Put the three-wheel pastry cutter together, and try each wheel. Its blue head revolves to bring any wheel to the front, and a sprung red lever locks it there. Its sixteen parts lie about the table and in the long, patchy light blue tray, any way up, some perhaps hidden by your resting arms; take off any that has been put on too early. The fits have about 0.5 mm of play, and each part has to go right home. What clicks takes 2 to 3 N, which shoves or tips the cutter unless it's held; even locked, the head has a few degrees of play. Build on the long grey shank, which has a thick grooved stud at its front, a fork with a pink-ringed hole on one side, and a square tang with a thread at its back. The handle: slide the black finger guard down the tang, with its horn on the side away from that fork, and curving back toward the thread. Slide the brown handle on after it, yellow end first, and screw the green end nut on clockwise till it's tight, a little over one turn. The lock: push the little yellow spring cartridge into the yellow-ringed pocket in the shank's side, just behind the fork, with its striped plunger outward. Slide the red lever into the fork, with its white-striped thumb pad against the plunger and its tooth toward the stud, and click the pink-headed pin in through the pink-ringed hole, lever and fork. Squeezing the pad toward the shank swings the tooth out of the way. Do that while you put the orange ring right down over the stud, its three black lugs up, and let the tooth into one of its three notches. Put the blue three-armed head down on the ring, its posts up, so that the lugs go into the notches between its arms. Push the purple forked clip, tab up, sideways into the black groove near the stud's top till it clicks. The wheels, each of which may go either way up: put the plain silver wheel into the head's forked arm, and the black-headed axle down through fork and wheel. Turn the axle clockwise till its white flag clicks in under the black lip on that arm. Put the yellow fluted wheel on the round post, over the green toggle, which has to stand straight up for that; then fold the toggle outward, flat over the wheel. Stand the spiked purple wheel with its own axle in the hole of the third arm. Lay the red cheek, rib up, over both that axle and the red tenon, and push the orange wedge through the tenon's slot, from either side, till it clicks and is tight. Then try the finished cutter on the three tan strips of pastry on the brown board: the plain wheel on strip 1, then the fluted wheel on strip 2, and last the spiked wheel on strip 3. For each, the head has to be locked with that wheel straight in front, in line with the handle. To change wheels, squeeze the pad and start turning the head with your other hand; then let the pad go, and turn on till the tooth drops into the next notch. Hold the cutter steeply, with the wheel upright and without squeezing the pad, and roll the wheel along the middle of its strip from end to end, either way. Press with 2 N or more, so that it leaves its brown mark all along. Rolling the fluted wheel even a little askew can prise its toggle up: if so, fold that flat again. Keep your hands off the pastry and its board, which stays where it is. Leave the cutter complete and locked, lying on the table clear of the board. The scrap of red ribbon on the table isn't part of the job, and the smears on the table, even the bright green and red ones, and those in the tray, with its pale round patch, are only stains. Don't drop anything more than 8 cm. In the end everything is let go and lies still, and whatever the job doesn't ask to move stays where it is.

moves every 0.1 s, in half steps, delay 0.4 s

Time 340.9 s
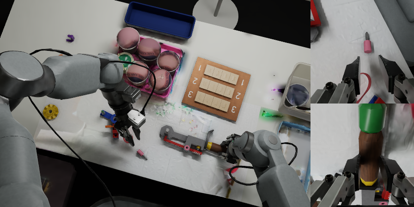C577 R552825286476597509469501405028e591726196 L481817289522579443441464427026e422686302

hold
L503514487498502500500
L508528478495502503500
L511530473495502503500
L504518489
L500516492
L502516491
L505516487
L504514491498502500500
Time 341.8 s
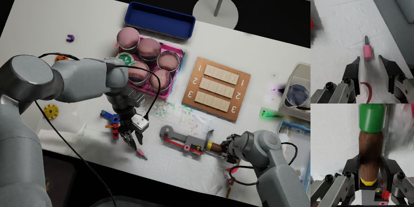C577 R552825286476597509469501405028e591726196 L483822285520578441441461429026e425689301

L503514493
L501510496
L501508494
L501508496
